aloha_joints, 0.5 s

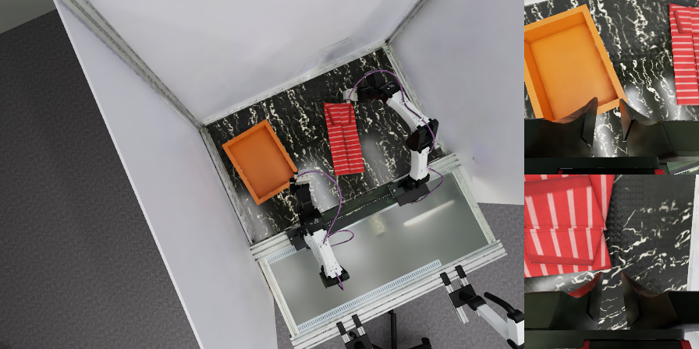R joints 6 136 122 -52 -20 -67, 540 -220 71, 33 38 -87, 93 -27 24, 30. L joints -4 53 52 -33 11 7, 284 262 227, 81 -23 -54, -28 -96 0, 33. Camera 289 420 1354, 7 -2 -100, -42 -91 -1
[-0.062, 0.922, 0.911, -0.572, 0.194, 0.115, 0.40, 0.110, 2.380, 2.128, -0.915, -0.351, -1.167, 0.36]

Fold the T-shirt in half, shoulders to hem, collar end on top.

[-0.062, 0.922, 0.911, -0.572, 0.194, 0.115, 0.41, 0.127, 2.450, 2.055, -0.751, -0.332, -1.126, 0.36]
